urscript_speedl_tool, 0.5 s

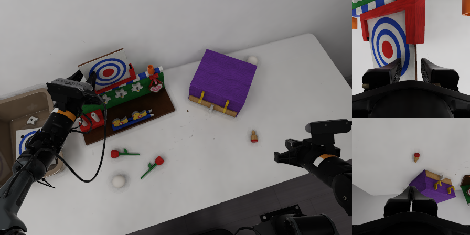R 298 570 165, -4 81 59, -100 1 -9, 0. L -253 540 355, 21 16 96, -98 -1 21, 32. Camera 767, 0 92 39, 100 0 0

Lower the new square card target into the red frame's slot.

speedl(in_tool([0.000, 0.000, 0.000, 0.00, 0.00, -0.01]), a=5) # right
rq_move(173) # right
speedl(in_tool([0.002, -0.002, -0.021, 0.00, 0.00, 0.00]), a=5) # left
rq_move(173) # left
